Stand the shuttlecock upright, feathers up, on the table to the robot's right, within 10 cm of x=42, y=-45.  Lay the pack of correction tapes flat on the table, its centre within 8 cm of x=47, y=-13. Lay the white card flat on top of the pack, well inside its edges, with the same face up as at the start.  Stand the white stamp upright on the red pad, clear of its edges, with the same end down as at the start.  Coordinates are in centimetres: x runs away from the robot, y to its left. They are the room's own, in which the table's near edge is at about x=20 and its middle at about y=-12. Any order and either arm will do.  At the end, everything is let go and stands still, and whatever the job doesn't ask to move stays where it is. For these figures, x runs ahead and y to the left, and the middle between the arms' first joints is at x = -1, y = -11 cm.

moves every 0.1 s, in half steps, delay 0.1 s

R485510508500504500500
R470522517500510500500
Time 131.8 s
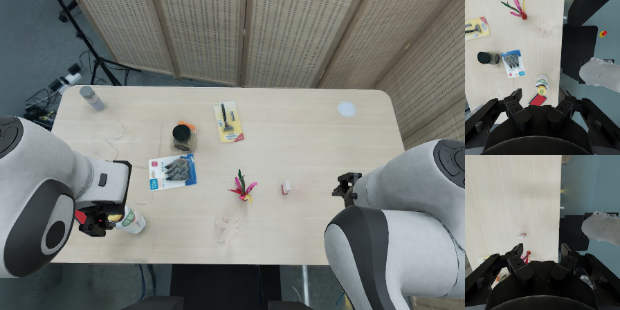C568 R567649269498600501496501400085e563563152 L440647274499600499499499400085e438564156

R451536527500516500500
R433552535498520499500
R424562538497522500500
R422566539497522500500
R422568539496524502500
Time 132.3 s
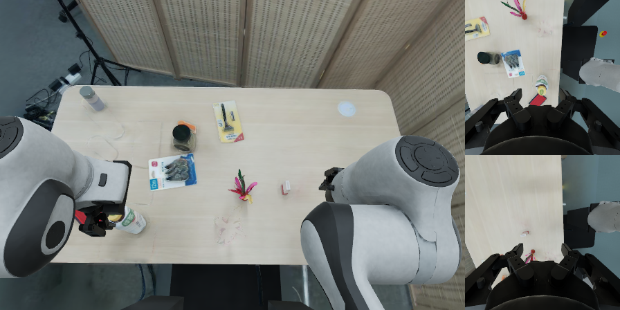C568 R558655275499600502486502401085e562561158 L440647274499600499499499400085e438564156

R425566539496524502500
R424564541496524502500
R424560543497524500500
R423558545497524500500
R422558546496524502500
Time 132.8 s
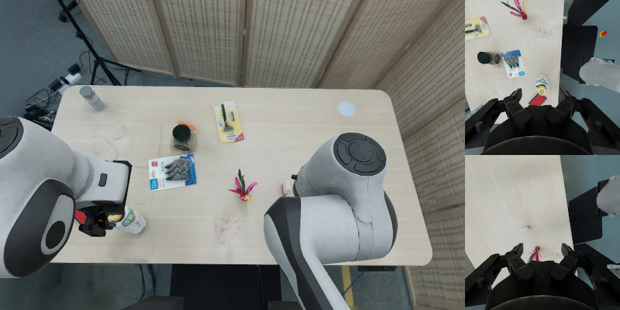C568 R544666282500600503471503404085e560557172 L440647274499600499499499400085e438564156

R419560547496526502500
R419560547496526502500
R419562547496526502500
R420562548496528502500
R442548538496520502500
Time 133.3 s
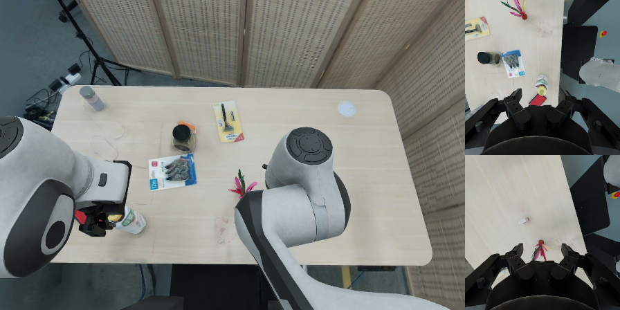C568 R531675289499600502457502410085e558556186 L440647274499600499499499400085e438564156

R449546536497518500500
R456542534497518500500
R457540532498518499500
R467532524497512497500
R471532522497510497500
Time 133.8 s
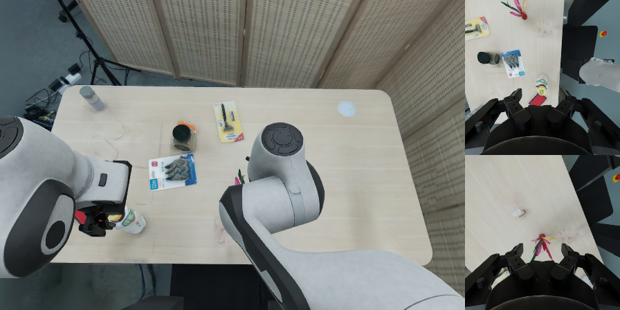C568 R524680293499600501449501414085e557557195 L440647274499600499499499400085e438564156

R473530519498508499500
R476528519498506499500
R477526515
R478526513
R478524513500504500500
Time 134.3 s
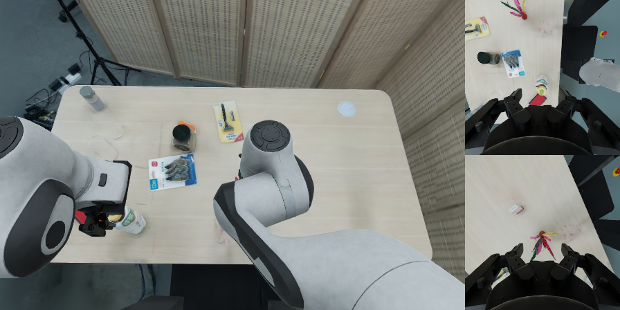C568 R521684295499600501446500416085e556557202 L440647274499600499499499400085e438564156

R478524513
R480524512500504497500
R484520510
R485516508
R489512507
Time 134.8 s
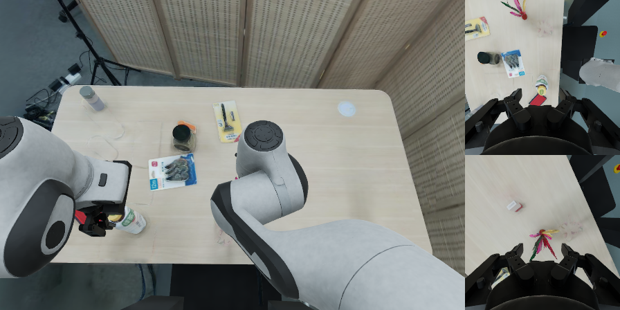C568 R519686296500600501445501417085e556558204 L440647274499600499499499400085e438564156

R492510506
R493508505
R493508505
R493510505
R493510502
R493510502
R493510502
R493510502
R493510502
R493510502
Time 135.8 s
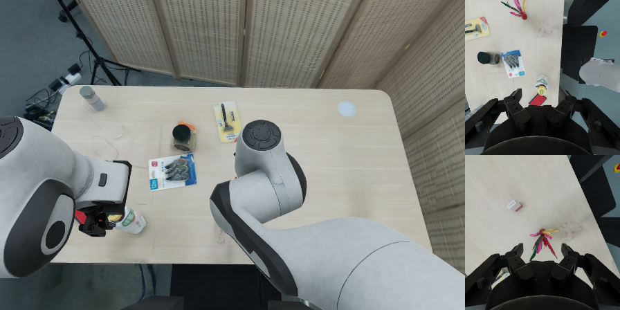C568 R519686296500600501445501417085e556558205 L440647274499600499499499400085e438564156

R495506503
R497504503
hold
hold
hold
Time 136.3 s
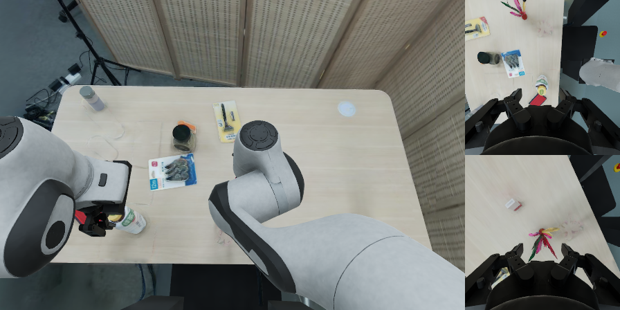C568 R518687297500600501445501417085e556559208 L440647274499600499499499400085e438564156

hold
R503518503502496501500
R505538504502490501500
R506554502499490502500
R508562499499492502500
R510560498497494500500
R513542498
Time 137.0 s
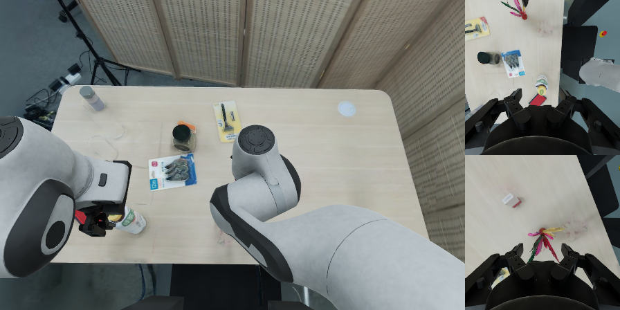C568 R517695297500600501448500415085e556560213 L440647274499600499499499400085e438564156

R514532499
R513524500
R513522500
R511522499
R511522499
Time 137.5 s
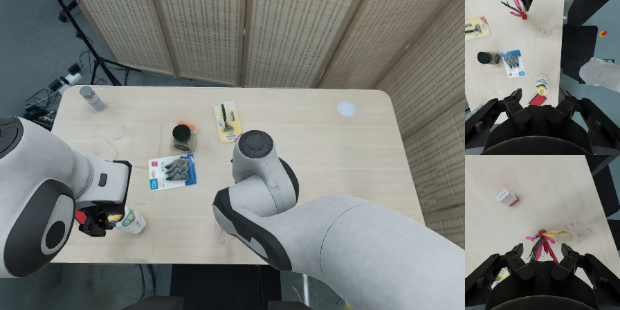C568 R518700297500600500449500414085e556562217 L440647274499600499499499400085e438564156

R510522498
R510520498
R510516498
R510510498
R510504498501500498485
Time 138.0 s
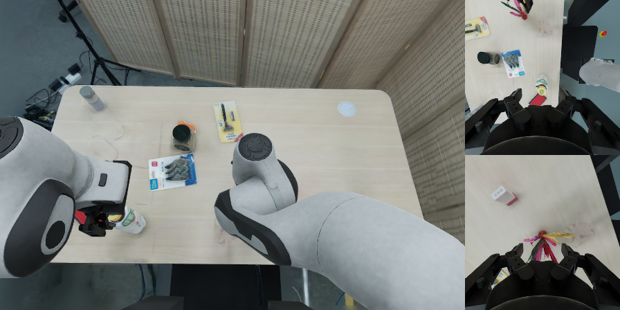C568 R518703297500600500449500414083e556563219 L440647274499600499499499400085e438564156

R510500498503500500485
R510500498503500500460
R511500496500500500460
R512500495500500500460
R512500495500500500460
